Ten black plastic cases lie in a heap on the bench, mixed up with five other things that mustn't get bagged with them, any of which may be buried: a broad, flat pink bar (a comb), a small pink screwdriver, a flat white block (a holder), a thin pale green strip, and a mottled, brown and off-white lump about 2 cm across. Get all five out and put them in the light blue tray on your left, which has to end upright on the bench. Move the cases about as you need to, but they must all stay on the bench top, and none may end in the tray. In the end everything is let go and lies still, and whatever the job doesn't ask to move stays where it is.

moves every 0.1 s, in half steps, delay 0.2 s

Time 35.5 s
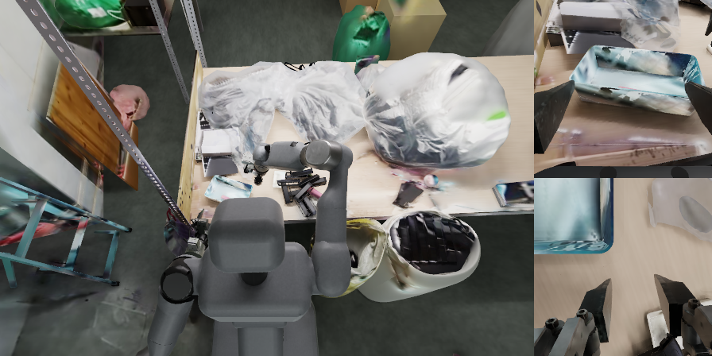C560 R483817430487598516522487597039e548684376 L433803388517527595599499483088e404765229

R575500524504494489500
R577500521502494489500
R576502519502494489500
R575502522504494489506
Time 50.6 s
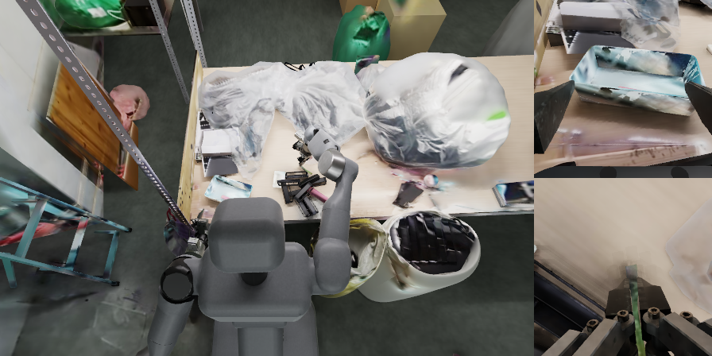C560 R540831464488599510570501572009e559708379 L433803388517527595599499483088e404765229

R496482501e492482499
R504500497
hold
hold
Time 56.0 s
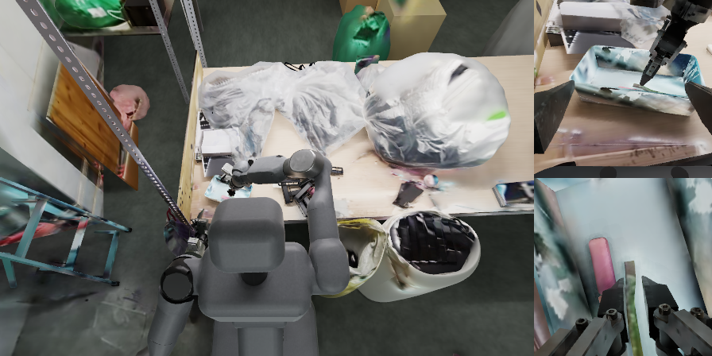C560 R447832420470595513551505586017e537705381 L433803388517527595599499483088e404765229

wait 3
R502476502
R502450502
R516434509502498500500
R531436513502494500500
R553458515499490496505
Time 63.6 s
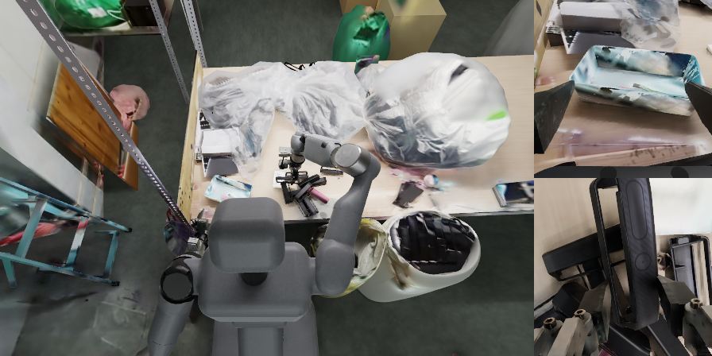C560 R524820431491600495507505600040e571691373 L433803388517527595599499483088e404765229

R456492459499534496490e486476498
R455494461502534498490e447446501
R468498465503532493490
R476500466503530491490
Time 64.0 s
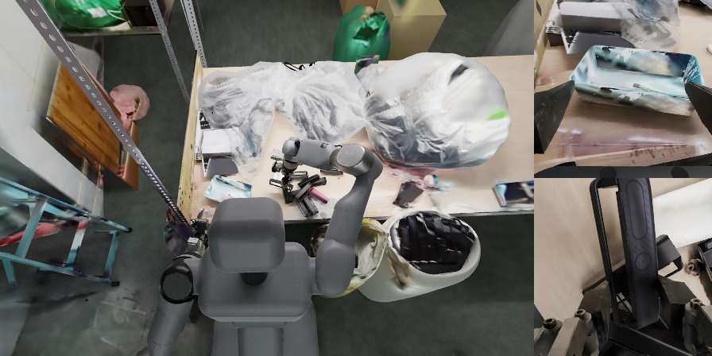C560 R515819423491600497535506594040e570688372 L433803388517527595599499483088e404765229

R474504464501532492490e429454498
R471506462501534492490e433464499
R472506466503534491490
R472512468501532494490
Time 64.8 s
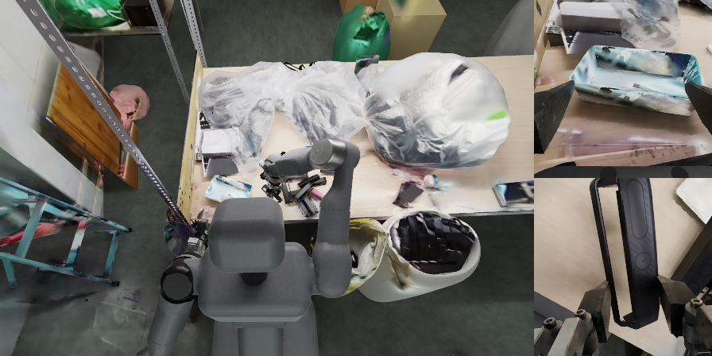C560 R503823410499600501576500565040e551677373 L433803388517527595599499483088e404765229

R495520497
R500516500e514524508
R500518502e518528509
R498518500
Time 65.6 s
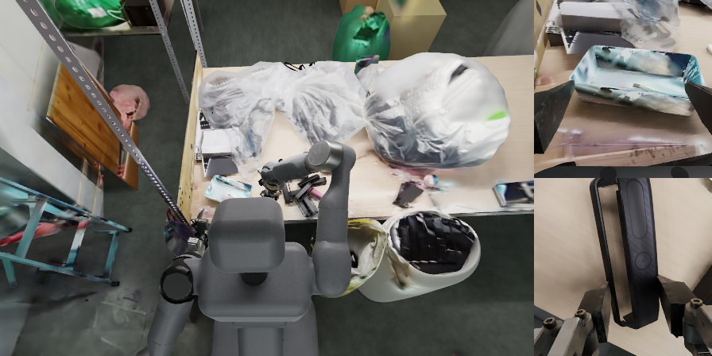C560 R501831407499600500577501563040e550684376 L433803388517527595599499483088e404765229

R501508506500500498514e507514505
R503506504500500498514e507512503
R501504504502502500512
R501500504502502500505
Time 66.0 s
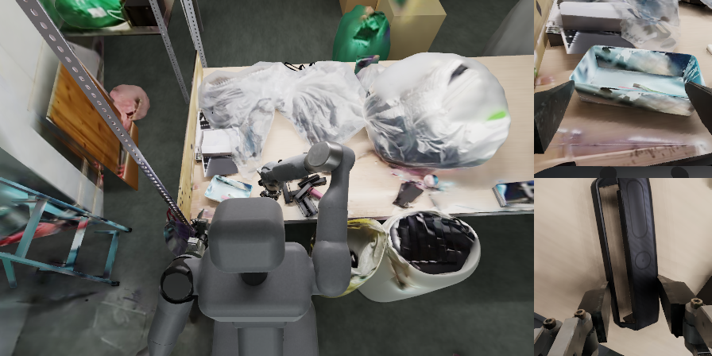C560 R501833407499600500577500563044e550687376 L433803388517527595599499483088e404765229

hold
hold
hold
hold
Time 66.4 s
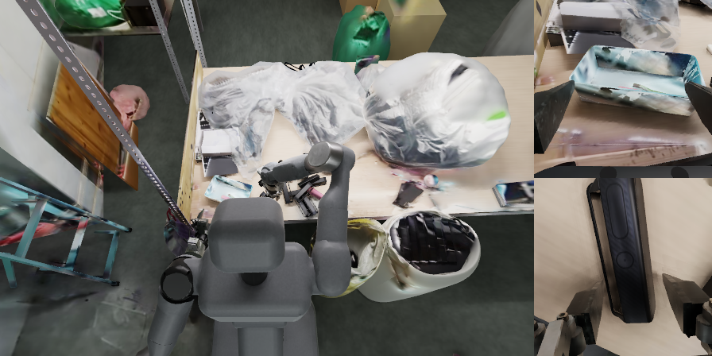C560 R501834407500600500578500563053e551687376 L433803388517527595599499483088e404765229

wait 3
R501476504
R503452508
R514442522502508502500
R524448532505518503500
R536462545507526503494
R543476549509528503494
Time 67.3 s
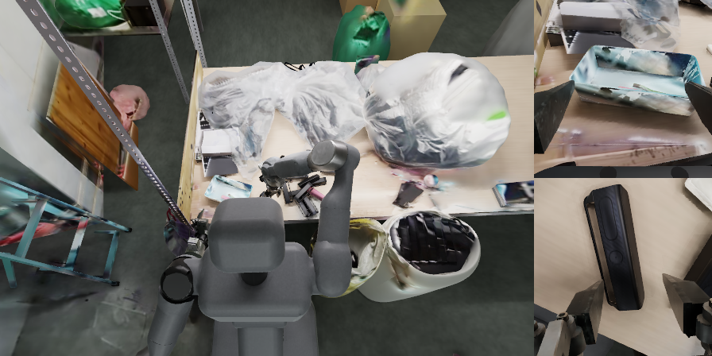C560 R502826410499600501581500559053e554682374 L433803388517527595599499483088e404765229

R548486555508528501493e541508493
R548492555506528501500e544516497
R542498554505530505494
R542504554507530505495
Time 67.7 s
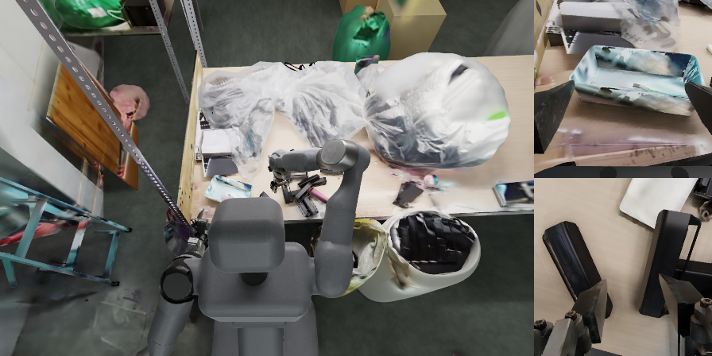C560 R510821419499600507589498545047e559680372 L433803388517527595599499483088e404765229

R543506551506526501494
R539508540504522501500e533528501
R530506533504518501500e536532500
R513506516502510502500
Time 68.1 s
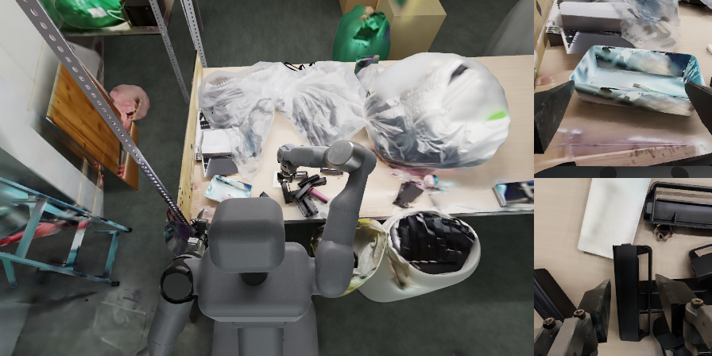C560 R519820431498599512597499524040e565683372 L433803388517527595599499483088e404765229

R508504513500508502500
R511504514500508502500
R515504518502510502500e522520498
R512504512502508500500e524524498
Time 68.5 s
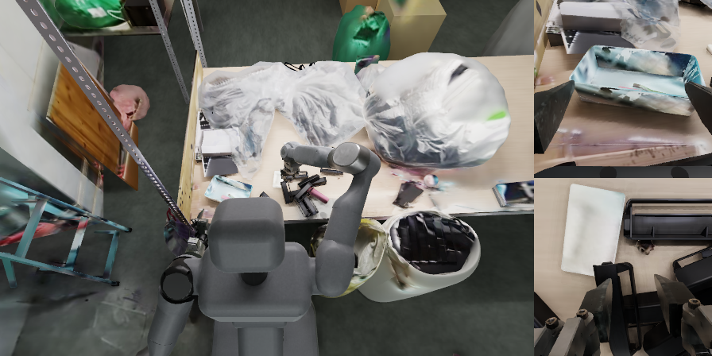C560 R522821435498599514599500516039e569687372 L433803388517527595599499483088e404765229

R508504509500506502500
R506502511500506502500
R510504512502506502500
R510504510502506500500e520522499
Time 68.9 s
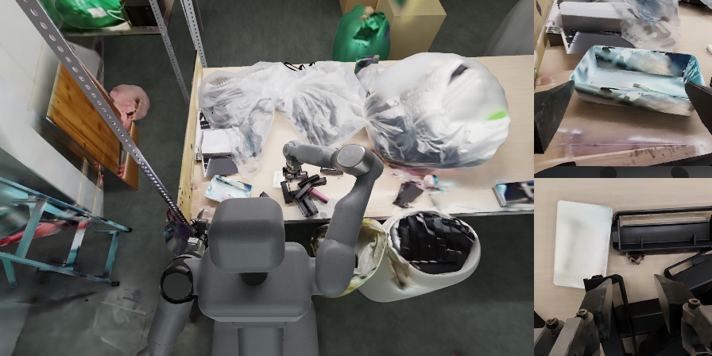C560 R525821438499599515599500511039e573690372 L433803388517527595599499483088e404765229

R507504503e518520499
R498504498
hold
hold
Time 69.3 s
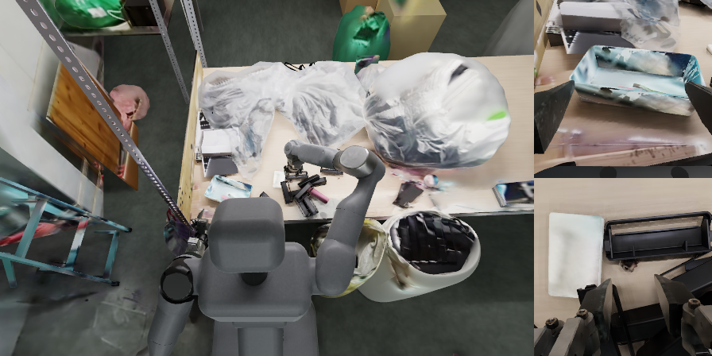C560 R526821439499599516600500507039e575692371 L433803388517527595599499483088e404765229

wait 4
R500518502
R501536504
R499546504
R499546506e507550507
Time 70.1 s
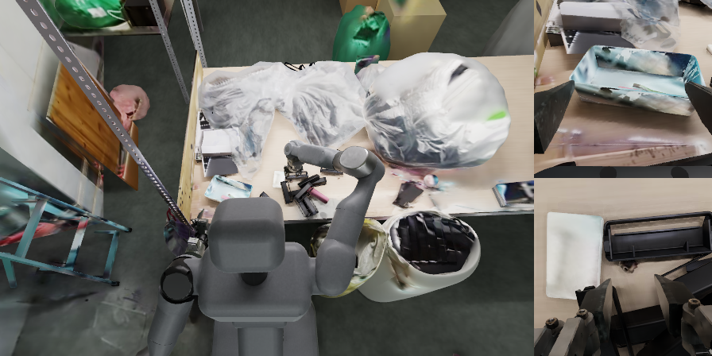C560 R526822440499599516600499508039e575693372 L433803388517527595599499483088e404765229

R501544506e511554506
R497544505
R497534505
R497526505
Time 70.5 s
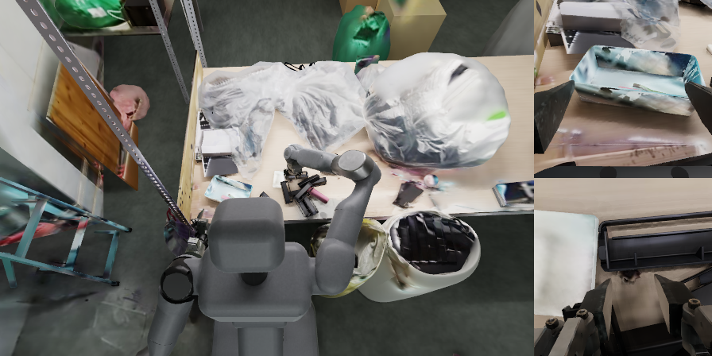C560 R526832441499599516600499508039e575702374 L433803388517527595599499483088e404765229

R496514503500500502462
R498504502500500502462e504510499
R498502500500500500473
R498502500500500500478
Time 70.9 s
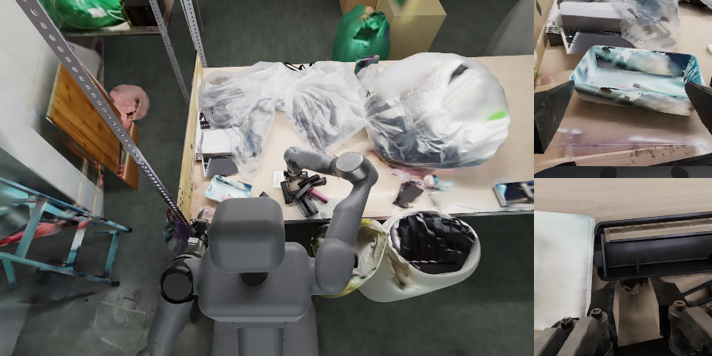C560 R526836442499599516600500508026e574706374 L433803388517527595599499483088e404765229

R500502500500500500478
R500502498500500500478
R499488494
R499474492
R499454492
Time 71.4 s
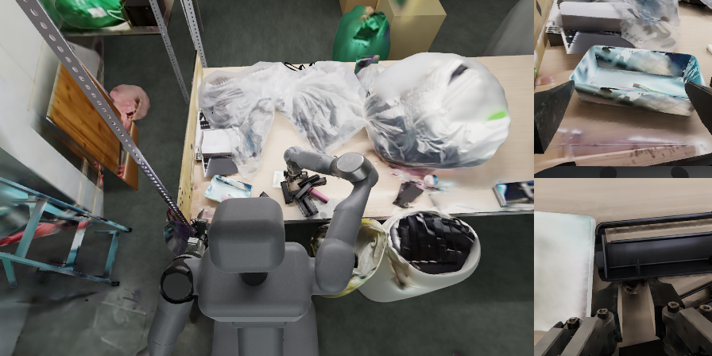C560 R526836441499599516600500508023e575706374 L433803388517527595599499483088e404765229

R500442498e526480485
R498434500e530480483
R494434501
R494458501
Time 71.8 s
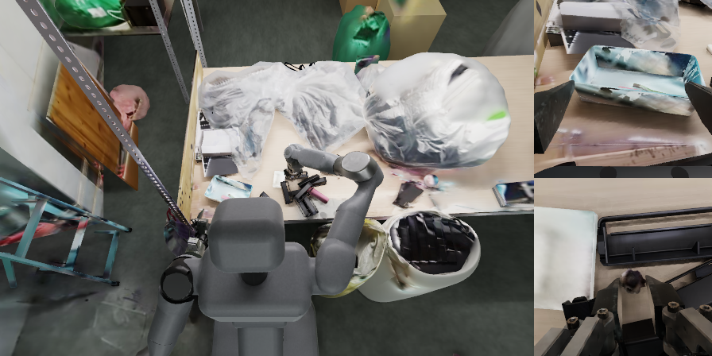C560 R527828440500599516600499508023e578703372 L433803388517527595599499483088e404765229

R496480503
R500496498
hold
hold
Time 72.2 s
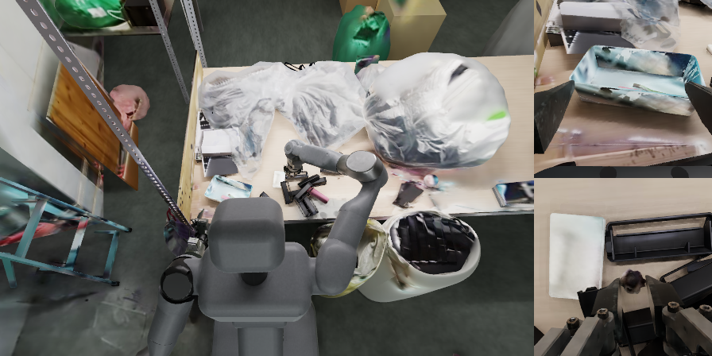C560 R526822440499599516600500508023e580700371 L433803388517527595599499483088e404765229

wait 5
R477498494
R453496488
R430494482
R428494482e480524514
R428494480e484534513
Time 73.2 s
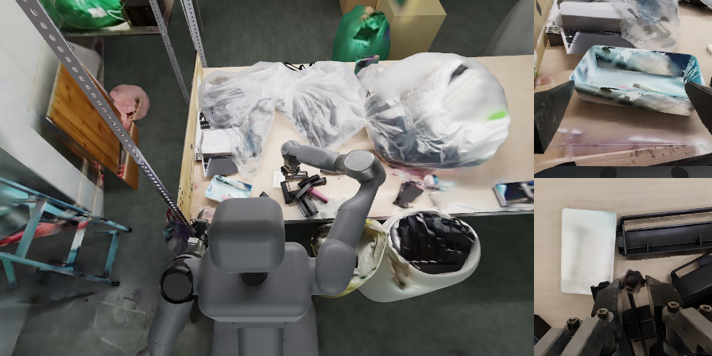C560 R521821438499599516600500507023e578700372 L433803388517527595599499483088e404765229

R423500477
R421500475
R425498478e474538515
R425498478e480552514
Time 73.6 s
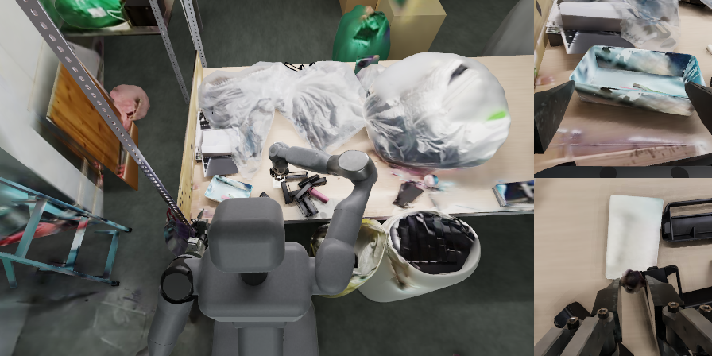C560 R507820434499599516600500507023e574704374 L433803388517527595599499483088e404765229

R421500475
R421498477
R426496482e467552512
R428498482e471566509
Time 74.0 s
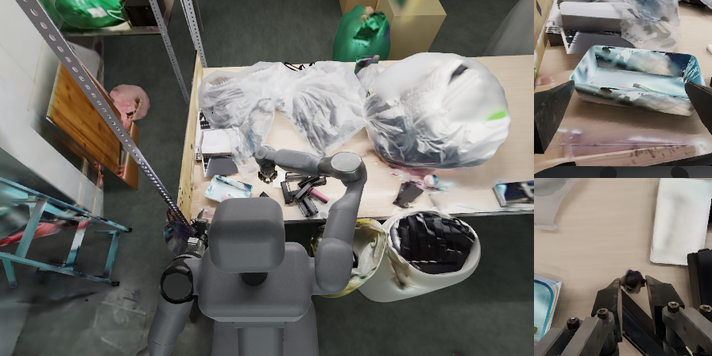C560 R493819430499599516600500507023e568710377 L433803388517527595599499483088e404765229

R421502475
R423498477
R428496480e455546508
R428498480e454556504
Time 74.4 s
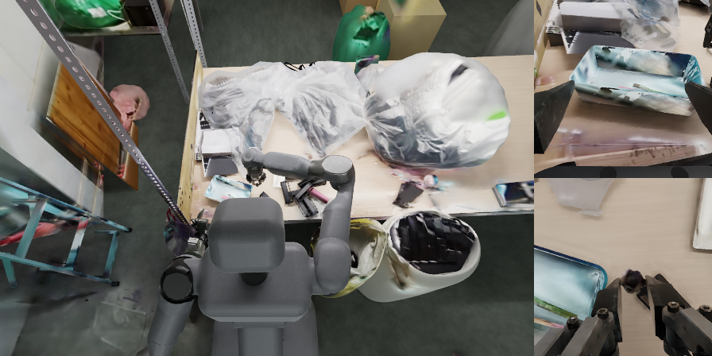C560 R480818426499599516600500508023e560718379 L433803388517527595599499483088e404765229

R423502475
R432518481
R447536485e455548498
R472532491e477548494
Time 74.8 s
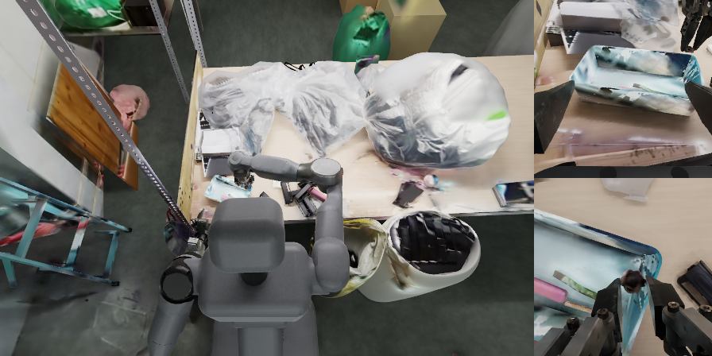C560 R466817423499599516600500508023e551725380 L433803388517527595599499483088e404765229

R486538490
R496540501
R497544496
R499534496
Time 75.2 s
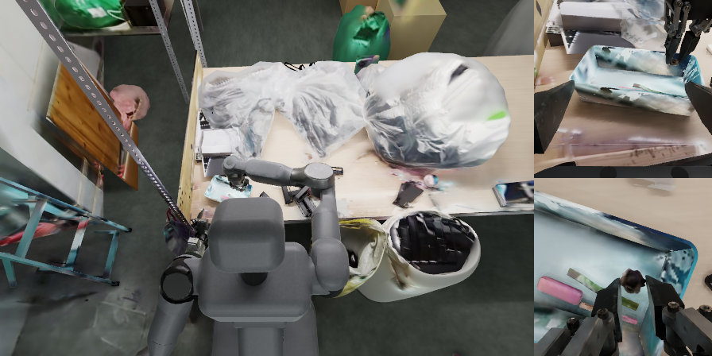C560 R461824422499599517600500508023e546732380 L433803388517527595599499483088e404765229

R500528498e497530492
R498524500e499530492
R497524494
R498518498
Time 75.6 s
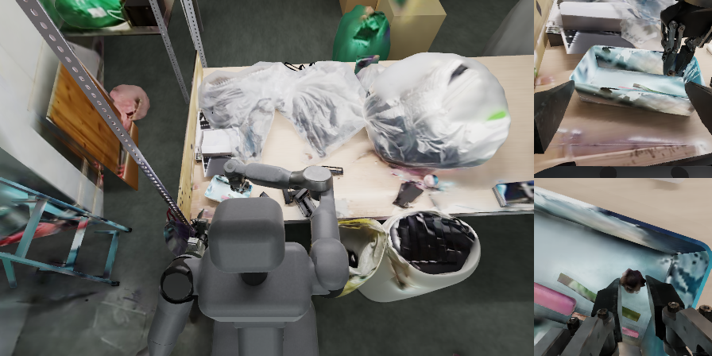C560 R461830422499599517600500508023e546736379 L433803388517527595599499483088e404765229

R498518498
R498518498
R498520498
R498514500
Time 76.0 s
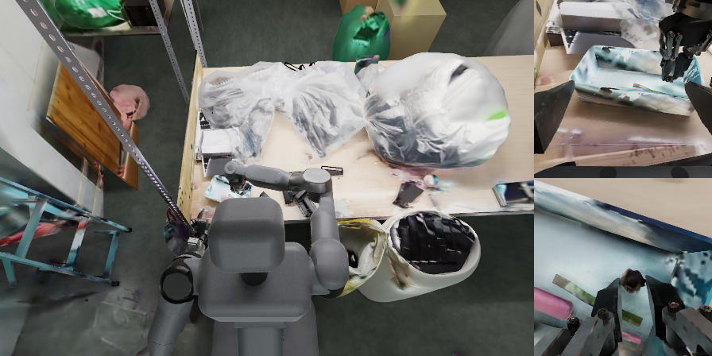C560 R461833421499599516600500508023e545739378 L433803388517527595599499483088e404765229

R500508498498500500514
R500504498500500500512
R498504498500500500510
hold
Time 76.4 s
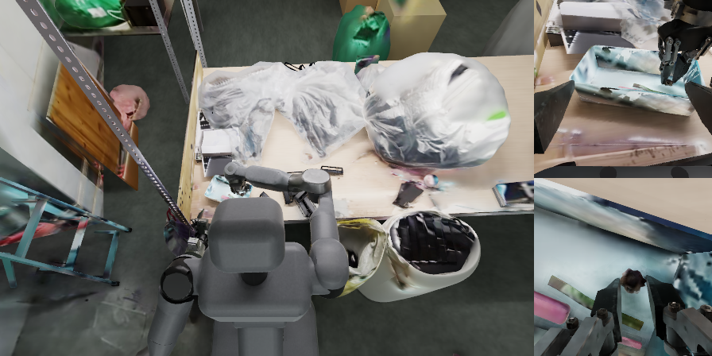C560 R461834421499599516600500508028e545739378 L433803388517527595599499483088e404765229

R500504498
hold
hold
hold
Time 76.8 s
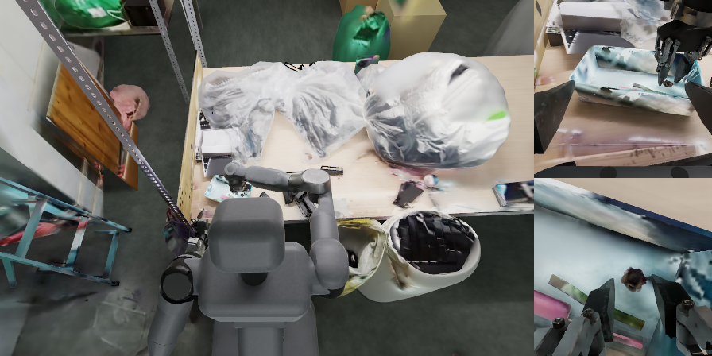C560 R461835421499599516600500508034e545739378 L433803388517527595599499483088e404765229

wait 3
R500474500
R500448500
R505428507
R512426512
R536446520500504502507
R553466527498508502507
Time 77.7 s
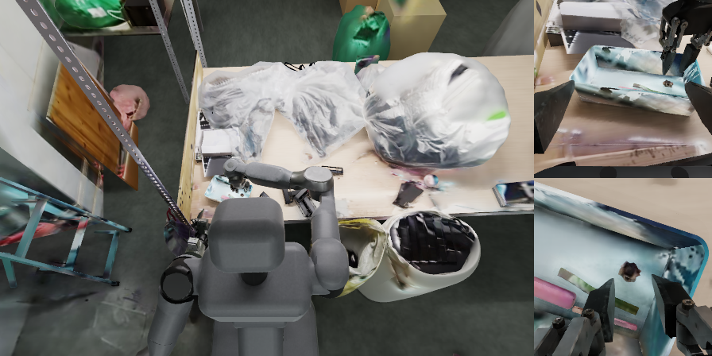C560 R462826421499599515600500508034e547736379 L433803388517527595599499483088e404765229

R568486529498510500511
R568494529498508500507
R566498527498506500510
R566498529498508500506
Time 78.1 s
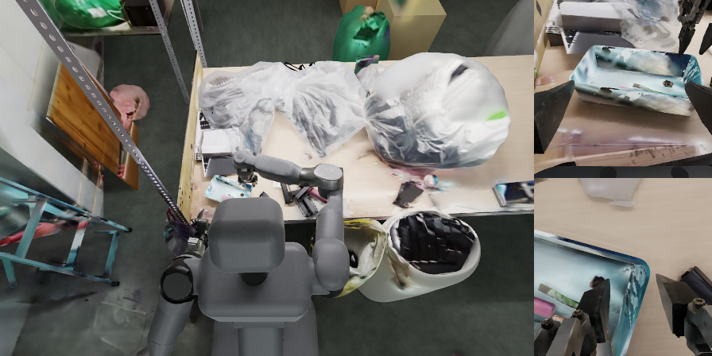C560 R473821426499599514600500503043e555733379 L433803388517527595599499483088e404765229

R566496529498508500510
R568496529498508500507
R568498531498510500510
R568498531496510501506
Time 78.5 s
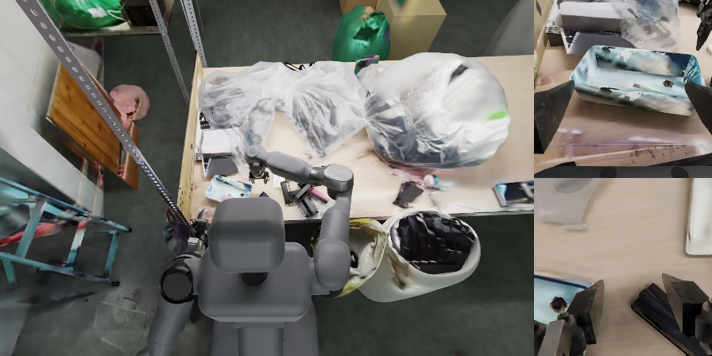C560 R487822431500599512600500499054e564732377 L433803388517527595599499483088e404765229

R562498528498508500509
R553496525500506500507
R540496520498506502505
R523496514
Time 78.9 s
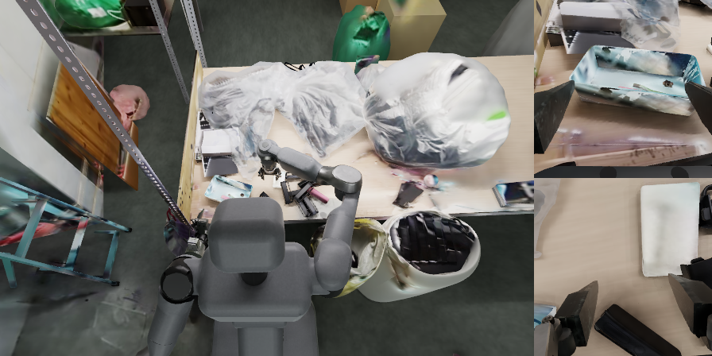C560 R499822436501599510600500493064e570731375 L433803388517527595599499483088e404765229

R520496513500504500506
R518496511500502500505
R520496511
R518496509
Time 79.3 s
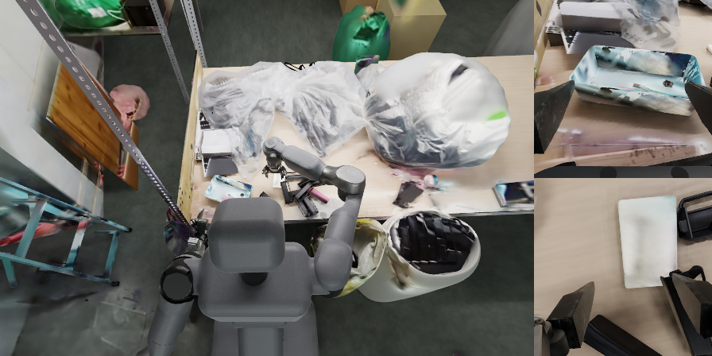C560 R505823438501600509600500491070e572731374 L433803388517527595599499483088e404765229

R514496510
R514496510500502500500
R514496510e504486501
R514496508500504500500e506484501
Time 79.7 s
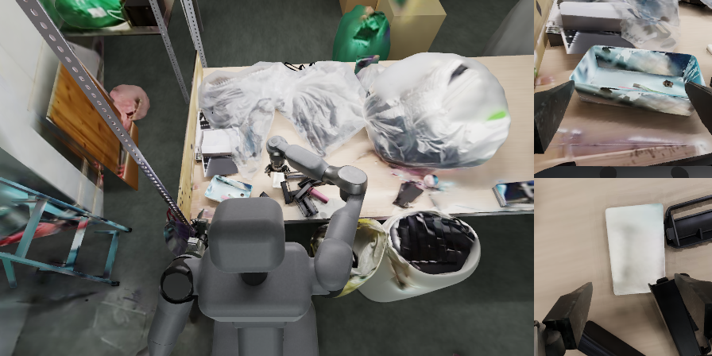C560 R508823439501600509600500490072e574731374 L433803388517527595599499483088e404765229

R511494506
R505496503
R500496502
hold
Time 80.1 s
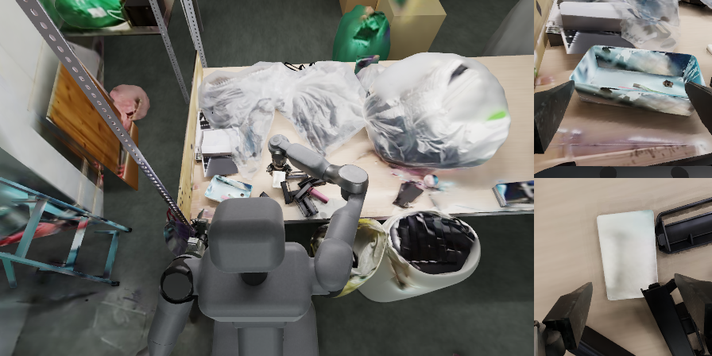C560 R510823441501600509599500489072e574729374 L433803388517527595599499483088e404765229

R500496502
hold
hold
hold
hold
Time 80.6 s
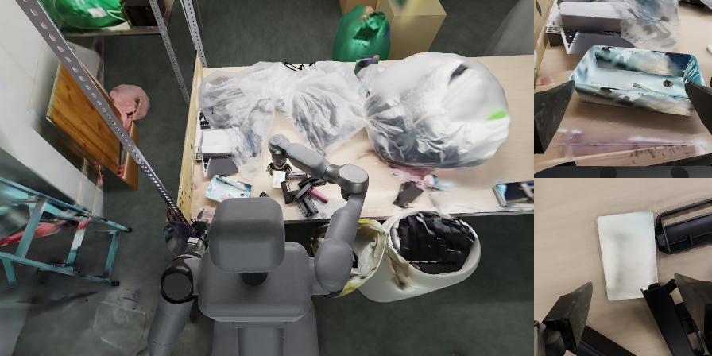C560 R510822441501600509599500488072e574729374 L433803388517527595599499483088e404765229

R500518502
R501534504
R502546500
R500546498
R500544498
R498544498
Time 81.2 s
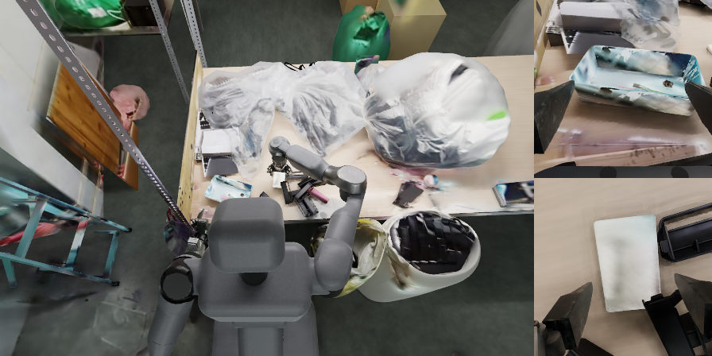C560 R510827442501600509599500488072e574731374 L433803388517527595599499483088e404765229

R500536498
R500528498
R500516498500498500460
R497508496500498500460
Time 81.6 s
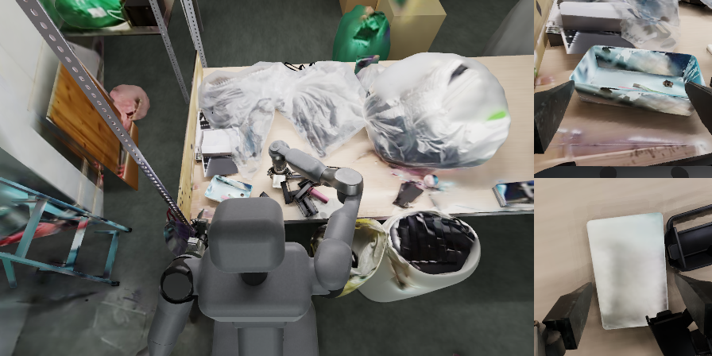C560 R511834442501600509599500488072e572734374 L433803388517527595599499483088e404765229

R497504496498498500460
R497504496498500500460
R498504498500500500460
R497504496500500500460
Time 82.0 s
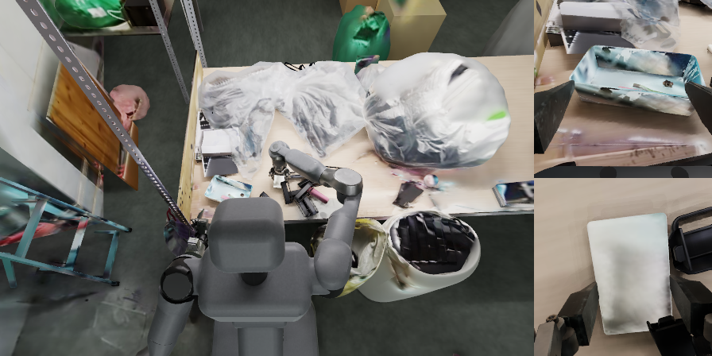C560 R511835443501600509599500489060e571735374 L433803388517527595599499483088e404765229

R484500501
R470498505
R463492506
R465486508e473508507
